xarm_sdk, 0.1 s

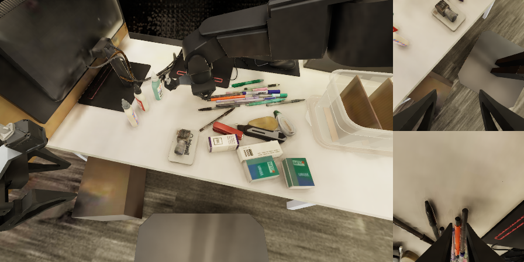R 606 -4 28, 9 -20 -98, 99 14 6, 17. L 292 243 171, 24 -43 -87, -87 -50 0, 56. Base. Camera 219 26 461, 50 0 -87, 0 -100 0
right.set_servo_cartesian([605.7, -4.0, 27.6, 176.5, 12.1, 97.6])
right.set_gripper_position(147)
left.set_servo_cartesian([291.9, 243.0, 170.5, 179.9, -29.4, -60.3])
left.set_gripper_position(479)
base.move(0.0, 0.0, 0.0)

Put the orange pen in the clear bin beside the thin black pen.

right.set_servo_cartesian([605.3, -4.1, 26.9, 176.5, 12.1, 97.6])
right.set_gripper_position(136)
left.set_servo_cartesian([291.9, 243.0, 170.4, 179.9, -29.3, -60.3])
left.set_gripper_position(486)
